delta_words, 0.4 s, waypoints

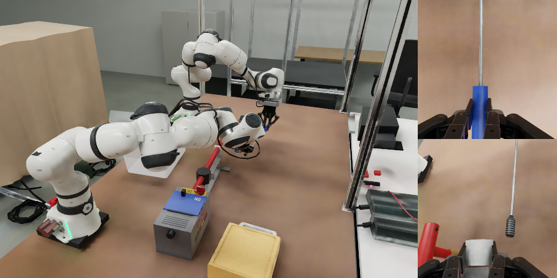R 149 765 1327, -7 72 69, 90 34 -28, 38. L 354 804 1655, -14 95 -28, -88 1 47, 21. Camera 890, 0 47 88, 100 0 0

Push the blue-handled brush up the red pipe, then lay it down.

R tipaway 0 close 37 L right 63 down 16 near 40 cw 4 close 21
